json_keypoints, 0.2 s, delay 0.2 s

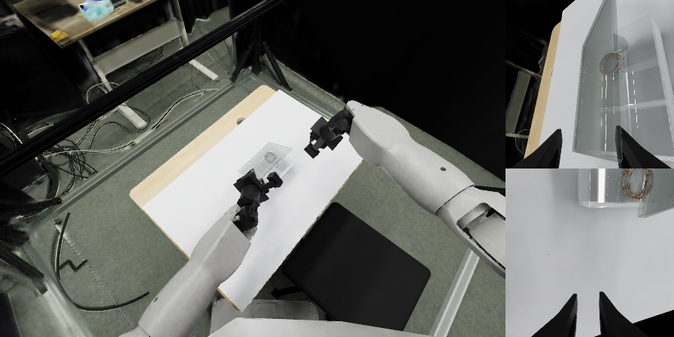R 678 -145 125, 22 26 -94, 59 73 34, 18. L 544 61 111, 87 -15 -46, -45 -61 -65, 43. Base. Camera 154 60 865, 48 1 -87, 3 -100 0
{"right": {"points": [651.8, -176.9, 237.8, 666.7, -159.1, 118.6, 689.1, -131.2, 131.6]}, "left": {"points": [438.8, 78.7, 166.1, 529.5, 41.8, 89.9, 557.9, 80.4, 131.4]}, "base": [0.0, 0.0, 0.000]}

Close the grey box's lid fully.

{"right": {"points": [651.8, -176.9, 237.8, 666.1, -159.8, 118.2, 689.6, -130.6, 131.8]}, "left": {"points": [429.2, 68.3, 135.0, 520.0, 32.9, 58.0, 548.7, 70.7, 101.1]}}
